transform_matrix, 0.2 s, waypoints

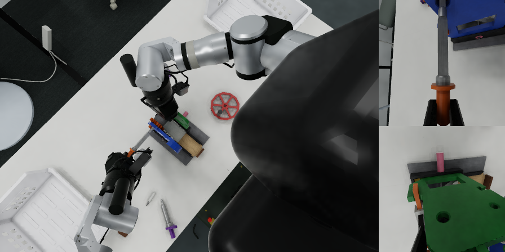R 366 0 153, -26 16 -95, -97 -2 26, 44. L 360 202 151, 47 -41 -78, -86 -2 -51, 16. Camera 170 86 932, 13 -14 -98, -75 -66 0
right matrix: -0.028 -0.966 -0.257 0.366 -0.986 -0.015 0.165 0.000 -0.163 0.258 -0.952 0.153; gripper: 0.044
left matrix: -0.190 -0.862 0.470 0.360 -0.911 -0.023 -0.411 0.202 0.365 -0.506 -0.781 0.151; gripper: 0.016

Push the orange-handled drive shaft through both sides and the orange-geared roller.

right matrix: -0.022 -0.965 -0.260 0.366 -0.985 -0.023 0.169 0.000 -0.169 0.260 -0.951 0.153; gripper: 0.000
left matrix: -0.190 -0.862 0.470 0.360 -0.911 -0.024 -0.412 0.198 0.367 -0.506 -0.781 0.151; gripper: 0.000
